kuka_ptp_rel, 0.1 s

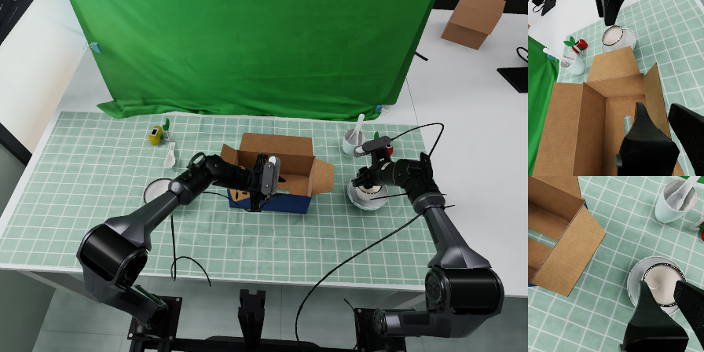R joints 3 85 -64 9 44 -27, 373 -251 169, 48 14 -86, 40 -91 8, 31. L joints -29 90 -66 -55 43 108, 302 -8 193, 23 -74 -64, -91 6 -40, 30. Camera -121 29 938, 52 1 -85, 6 -100 3

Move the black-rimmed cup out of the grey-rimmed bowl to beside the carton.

R: PTP_REL {A1 -1.91, A2 1.70, A3 0.27, A4 -1.19, A5 -0.66, A6 4.63}
R: GRIP(35.4)
L: PTP_REL {A1 2.84, A2 -3.28, A3 1.94, A4 0.92, A5 0.88, A6 -2.03}
L: GRIP(30.0)
